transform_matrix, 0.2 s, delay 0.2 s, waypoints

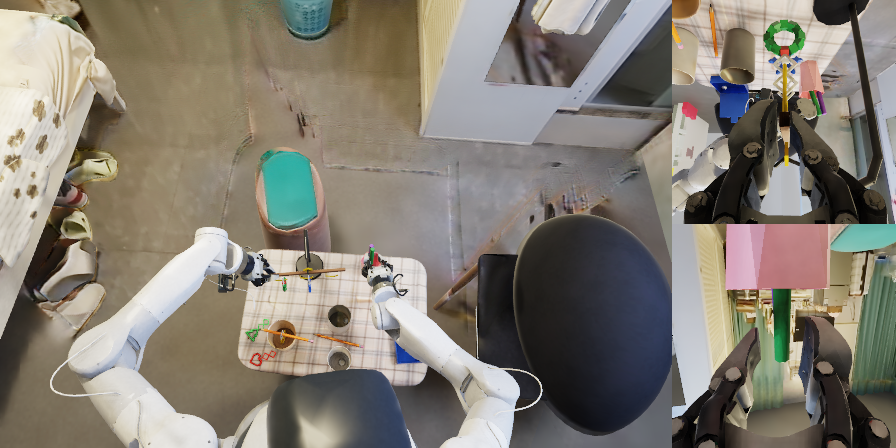R 574 -99 135, 85 19 -49, -22 97 0, 31. L 455 198 246, 8 -50 -87, 99 15 0, 8. Camera 77 6 1433, 42 2 -91, 7 -100 2
right matrix: -0.480 -0.225 0.848 0.574 -0.113 0.974 0.194 -0.099 -0.870 -0.003 -0.493 0.135; gripper: 0.031
left matrix: -0.133 0.988 0.077 0.455 0.855 0.154 -0.495 0.198 -0.501 0.000 -0.865 0.246; gripper: 0.008

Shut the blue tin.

right matrix: -0.456 -0.284 0.843 0.542 -0.169 0.958 0.231 -0.110 -0.873 -0.037 -0.486 0.154; gripper: 0.032
left matrix: -0.136 0.988 0.070 0.455 0.856 0.152 -0.494 0.198 -0.499 -0.007 -0.867 0.246; gripper: 0.000
